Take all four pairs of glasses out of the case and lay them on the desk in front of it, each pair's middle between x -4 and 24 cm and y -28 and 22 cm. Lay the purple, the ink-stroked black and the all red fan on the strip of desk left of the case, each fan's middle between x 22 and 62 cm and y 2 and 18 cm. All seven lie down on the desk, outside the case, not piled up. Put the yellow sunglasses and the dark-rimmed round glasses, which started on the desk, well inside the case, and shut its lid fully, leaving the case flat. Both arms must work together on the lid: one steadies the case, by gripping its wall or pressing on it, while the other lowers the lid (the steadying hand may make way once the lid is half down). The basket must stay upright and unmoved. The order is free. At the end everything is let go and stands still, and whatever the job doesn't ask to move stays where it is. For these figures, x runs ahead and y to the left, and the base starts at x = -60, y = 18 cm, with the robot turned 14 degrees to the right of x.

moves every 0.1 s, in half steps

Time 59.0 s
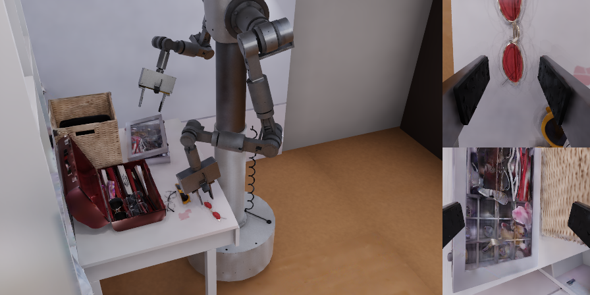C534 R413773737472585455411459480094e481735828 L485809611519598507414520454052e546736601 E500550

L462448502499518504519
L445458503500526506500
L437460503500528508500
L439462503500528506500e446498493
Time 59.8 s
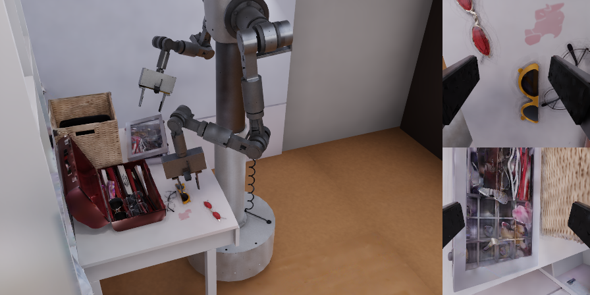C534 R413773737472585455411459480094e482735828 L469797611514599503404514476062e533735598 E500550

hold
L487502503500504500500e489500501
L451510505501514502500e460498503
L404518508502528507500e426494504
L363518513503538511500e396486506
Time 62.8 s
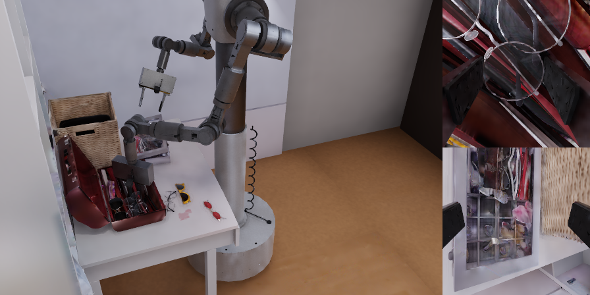C534 R413773737471585455411459480094e482735828 L412811615500600499407500536050e489723603 E500550

L498500499500500500491
L500500500500500500491
L510498503
L521498508
L528486510
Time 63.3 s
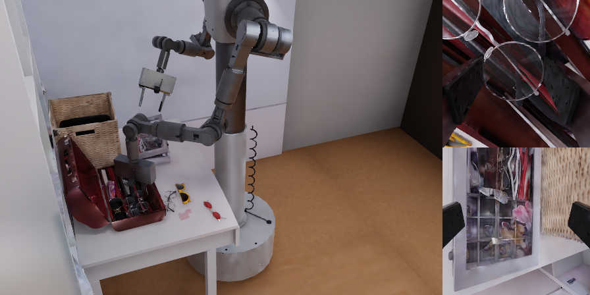C534 R413773737471585455411459480094e482735828 L414810617500600500407500536050e491724603 E500550

L532474511
L523452529
L514436546
L514438568
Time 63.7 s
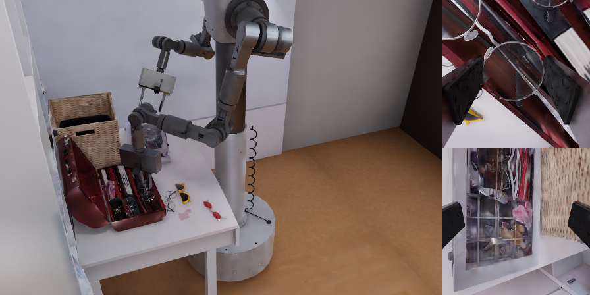C534 R413773737471585455411459480094e482735828 L419801622500600499407500536050e495727605 E500550

L517444580
L509470548
L501494511e497500495
Le499498487
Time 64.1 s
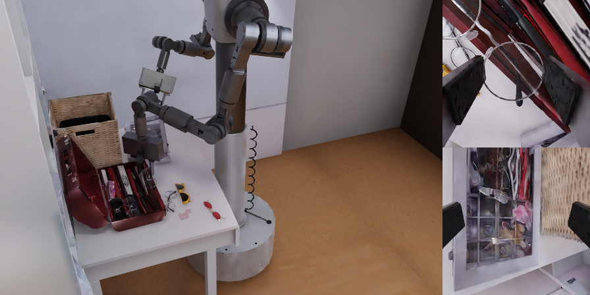C534 R413773737471585455411459480094e482735828 L421793633500600500407500536050e494727610 E500550

hold
hold
hold
L504508524500504500490e500502508
L514524585501514498490e499502535
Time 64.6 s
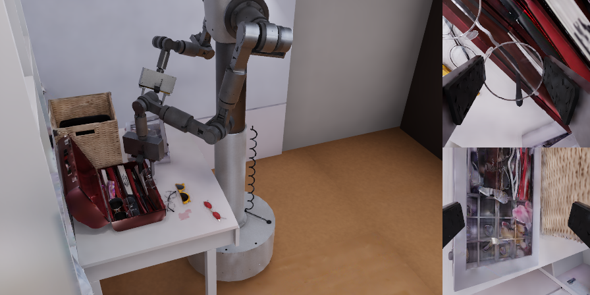C534 R413773737471585455411459480094e482735828 L422795637500600499408500539050e494727612 E500550

L528538645501522498490e495502561
L537538672500526500490e496500574
L535528655499524502490e497498570
L524516606501516502490e499498548
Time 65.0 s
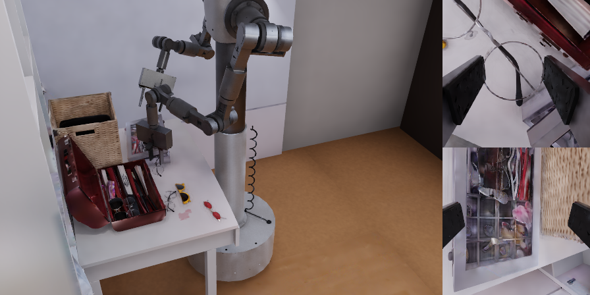C534 R413773737471585455411459480094e482735828 L428801669499600500416500554050e493727625 E500550

L509506542502506501490e499500518
L502502507
hold
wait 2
L500512500
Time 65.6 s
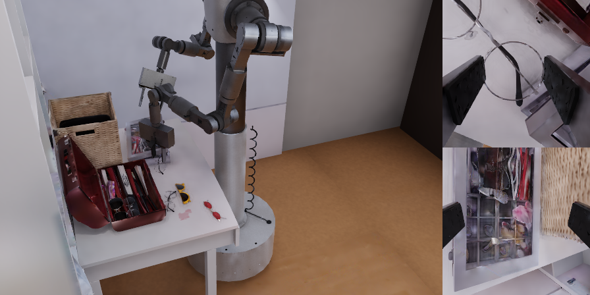C534 R413773737471585455411459480094e482735828 L430802673500600500417500555050e493727627 E500550

L500524500
L500528500
L500528500
L500528500
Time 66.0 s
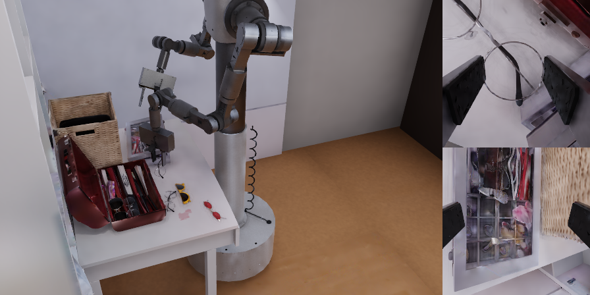C534 R413773737471585455411459480094e482735828 L429808672500600500417500555050e493727627 E500550

L501518498
L501518498
L500526500
L499526502
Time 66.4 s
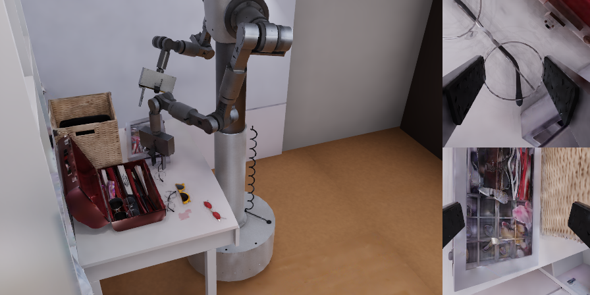C534 R413773737471585455411459480094e482735828 L429812672500600500416500555050e493727627 E500550

L500528500
L500528500
L500516500
L500508500
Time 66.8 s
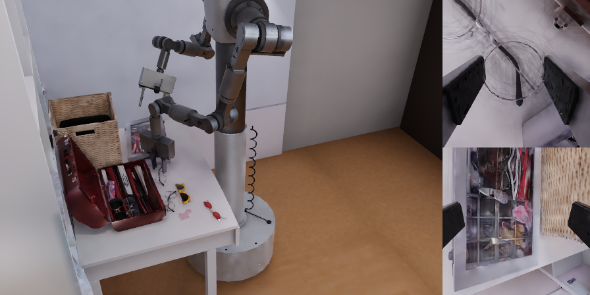C534 R413773737471585455411459480094e482735828 L429818672500600500417500555050e493727628 E500550

L500508500
L501504498500500500514
L500500500499500502509
hold
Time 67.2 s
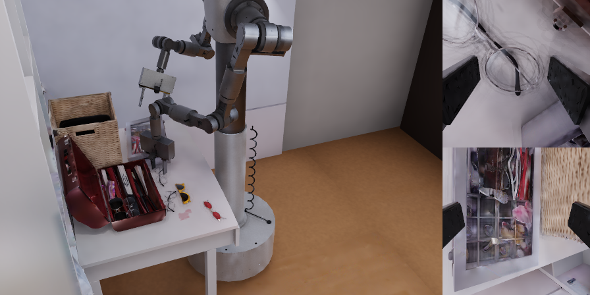C534 R413773737471585455411459480094e482735828 L429818672499600499417500555060e493727628 E500550

hold
hold
hold
hold
L500482500
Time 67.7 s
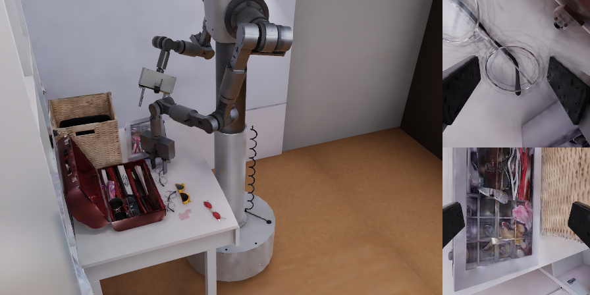C534 R413773737471585455411459480094e482735828 L429817672499600499417499555060e493727628 E500550

L500464500
L496448491
L493438479
L485444456500502500500
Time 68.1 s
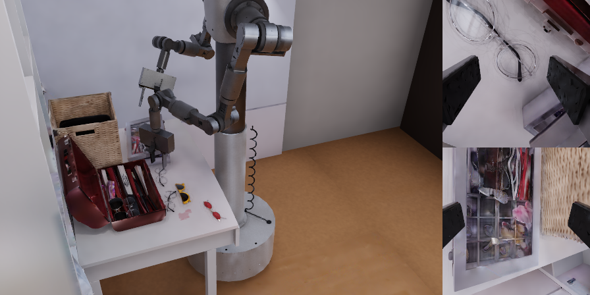C534 R413773737471585455411459480094e482735828 L429808670499600500416500555060e494727626 E500550

L478454438500504500500
L485476458
L495494488
hold
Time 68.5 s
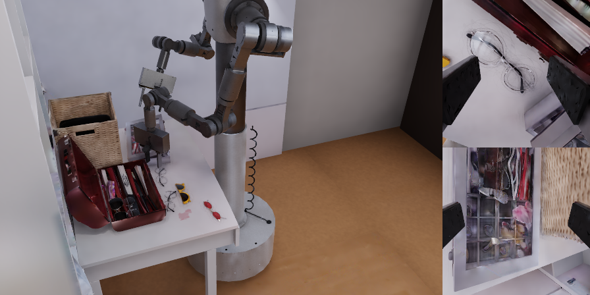C534 R413773737471585455411459480094e482735828 L425801662498600499417499556060e491726620 E500550

hold
L492502477499502498500e494498490
L469508417e485492463
L444510350499500498500e478484430
L429500302e471474411
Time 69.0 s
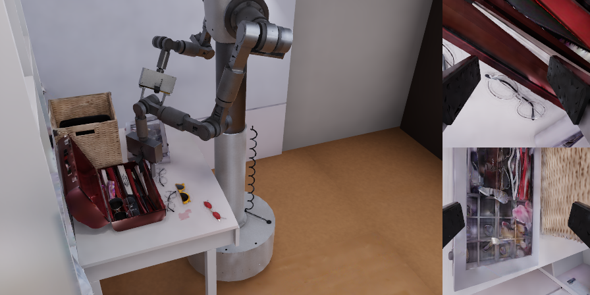C534 R413773737471585455411459480094e482735828 L418803640501600499419502558060e489724610 E500550

L428486297e471468411
L441478330501498502500e477470425
L461480387e487480449
L483490456e495492480
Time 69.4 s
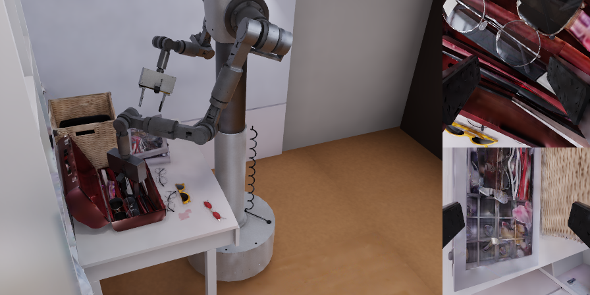C534 R413773737471585455411459480094e482735828 L407799609500600499418501557060e484719597 E500550

L495498495
hold
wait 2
L497512497
L495522495
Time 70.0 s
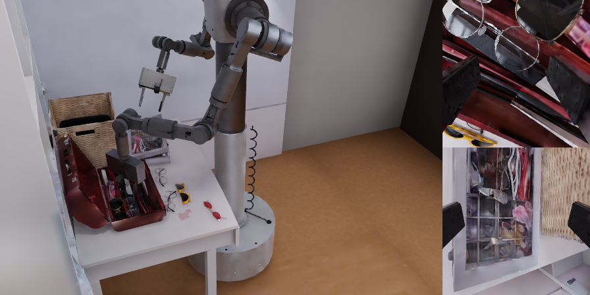C534 R413773737472585455411459480094e482735828 L407801608500600499418501557060e483718596 E500550

L493524494
L495516496
L498518499
L498526501
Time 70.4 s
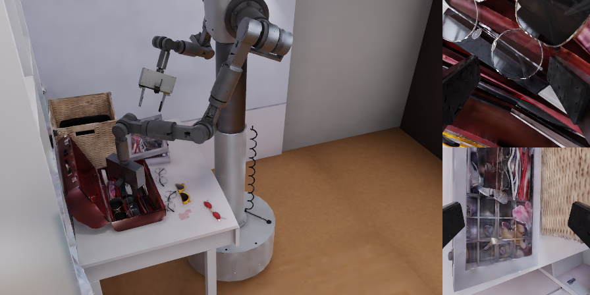C534 R413773737472585455411459480094e482735828 L406806608500600499418501557060e483718597 E500550

L500528500
L500526500
L500518500
L500510500
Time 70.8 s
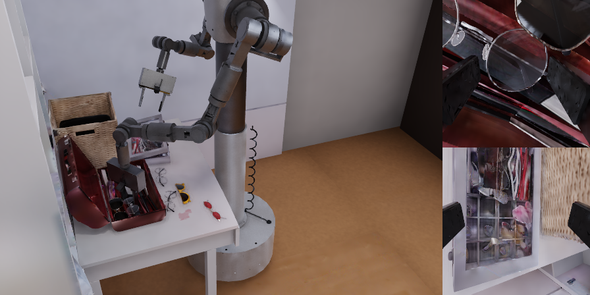C534 R413773737472585455411459480094e482735828 L406810608500600499418501557060e482718598 E500550

L500506500
L500504500499500502482
L500502500499500502482
L501500498500500500491
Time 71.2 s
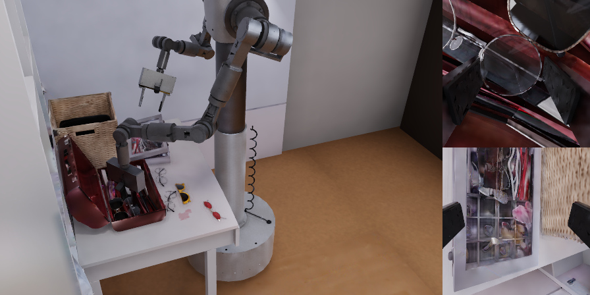C534 R413773737471585455411459480094e482735828 L405811609499600499418500557051e483718598 E500550

L500500500500498500491
L500500500500500500491
L509498505
L517494507
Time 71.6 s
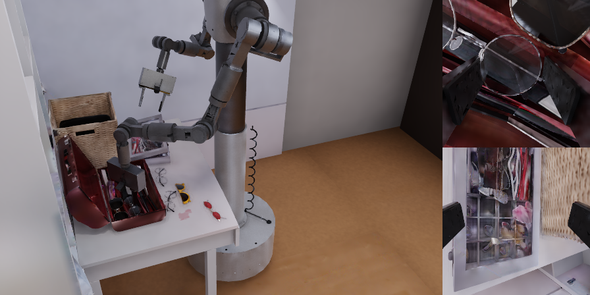C534 R413773737471585455411459480094e482735828 L406810609499600500418499557051e483719598 E500550

L516468509
L514444508
L523444529
L535450551
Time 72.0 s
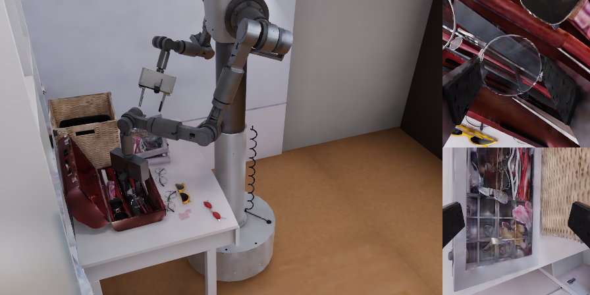C534 R413773737471585455411459480094e482735828 L411799613499600499418500557051e488721598 E500550

L539454563
L540456563
L539456563
L539454563
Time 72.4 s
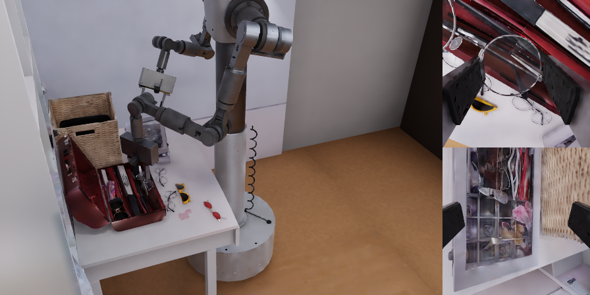C534 R413773737471585455411459480094e482735828 L419791625499600499418500557051e492725603 E500550

L521474535
L504496509
L501502498
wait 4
L514518525499498498490e508506515
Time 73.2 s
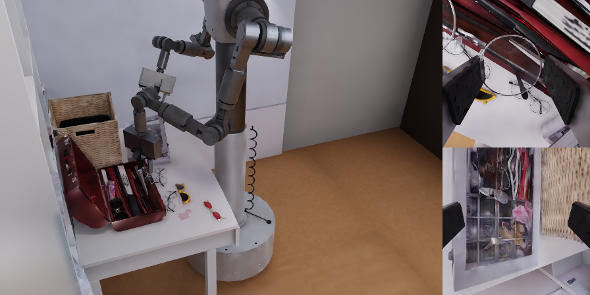C534 R413773737471585455411459480094e482735828 L421787631499600500418499557051e493726606 E500550

L555560586497498495490e534522551
L602598662497500495490e566536589
L636606712e586536615
L641580724502502501490e589524620
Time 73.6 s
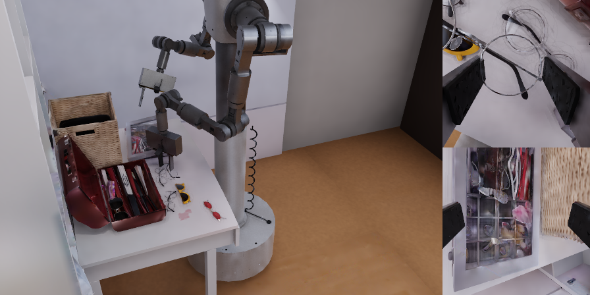C534 R413773737471585455411459480094e482735828 L443807665501600497417503555051e506732624 E500550

L625550699503502503490e581512606
L577520632505502504490e550504566
L531504552e520500524
L506500508
